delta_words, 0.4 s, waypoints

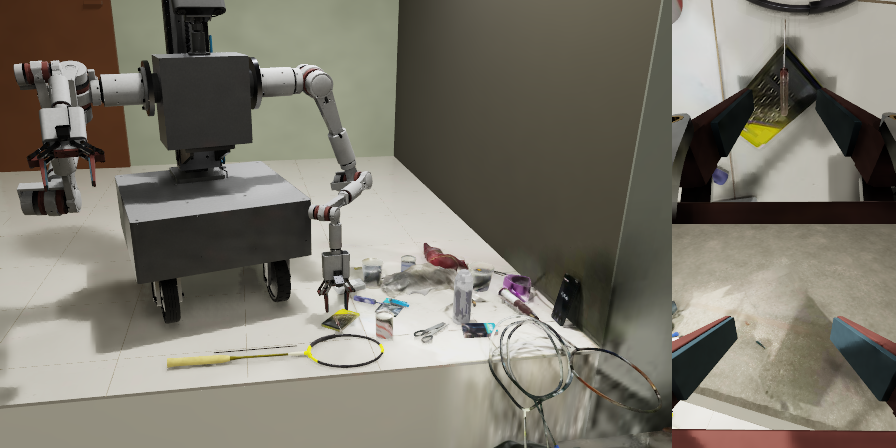R -527 333 1127, 30 64 -71, -92 -1 -39, 78. L 2 916 1714, 2 100 -5, -97 0 -23, 57. Base. Camera 977, 0 34 94, 100 0 0

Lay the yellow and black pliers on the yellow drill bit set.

R right 0 tipaway 0 L right 157 up 10 away 26 tipaway 4 cw 2 tipright 2 open 2 B500500500
